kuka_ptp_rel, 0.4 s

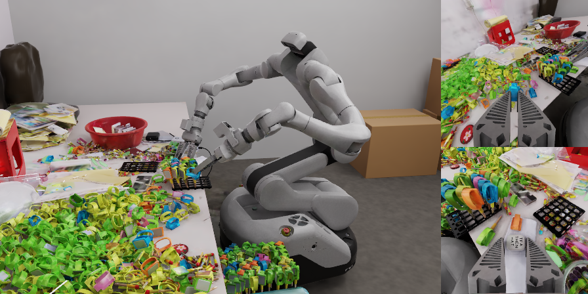R joints -54 -76 -10 -124 72 -50 -1, 484 -233 35, 48 34 -81, 57 -82 0, 61. L joints 60 59 -16 -132 -32 55 -36, 537 229 189, 63 -45 -63, -71 -67 -22, 16. Camera 972 1692 839, -32 -88 -34, -94 34 0

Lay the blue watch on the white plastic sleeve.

R: PTP_REL {A1 -6.02, A2 1.91, A3 13.33, A4 -3.22, A5 1.58, A6 -7.30, A7 1.10}
R: GRIP(63.0)
L: PTP_REL {A1 -4.16, A2 2.69, A3 5.48, A4 -1.61, A5 0.74, A6 -3.77, A7 -1.25}
L: GRIP(10.0)
